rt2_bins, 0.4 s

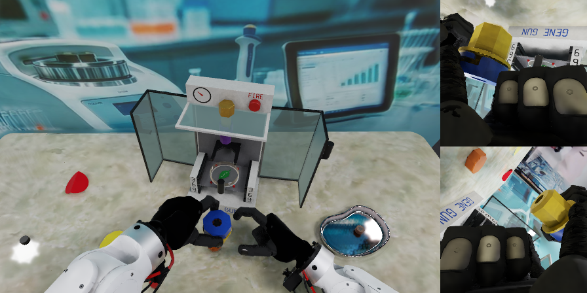R 370 -62 120, -9 100 -1, -100 -9 1, 60, tips -52 -90 213, -52 -171 212, -15 -109 143, -2 -110 132, 8 -111 124. L 370 4 162, 9 -76 -64, 99 12 0, 54, tips -38 93 212, -39 170 211, -10 112 139, 3 112 130, 13 114 120. Camera 74 -14 715, 70 0 -72, -1 -100 0

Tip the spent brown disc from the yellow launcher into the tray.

0 128 130 128 128 128 128 85 128 128 128 128 128 128 128 128 128 128 128 128 128 128 128 126 128 127 128 128 125 147 128 128 128 128 128 128 128 128 128 128 128 128 128 128 128
